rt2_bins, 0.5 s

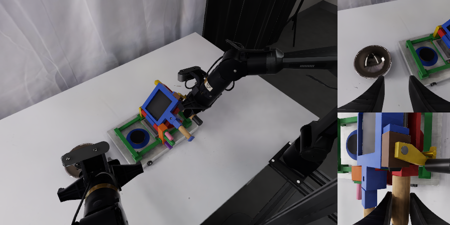R 295 -79 151, 27 28 -92, 0 -96 -29, 21. L 259 224 227, 75 -19 -63, -27 -96 -3, 30. Camera 0 227 697, 49 -37 -79, -60 -80 0

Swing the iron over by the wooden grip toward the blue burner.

0 128 173 146 131 127 128 237 128 128 128 128 128 128 179
